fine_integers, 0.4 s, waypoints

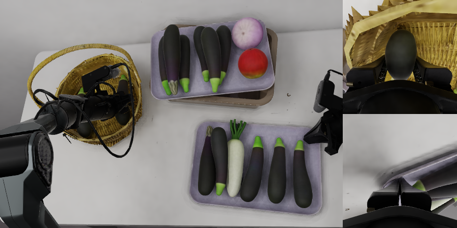R 322 -186 18, -5 61 -79, -90 31 30, 0. L 421 284 49, 48 -26 -84, -13 92 -36, 40. Camera 0 3 863, 42 16 -89, 3 -99 -17
32151,-18551,1812,-14728,22763,8201,0,42093,28430,4899,-2974,26218,-4421,3982

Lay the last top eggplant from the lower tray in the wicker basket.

32139,-18554,1815,-14735,22762,8203,0,40216,27969,9439,-2757,26230,-4105,5244
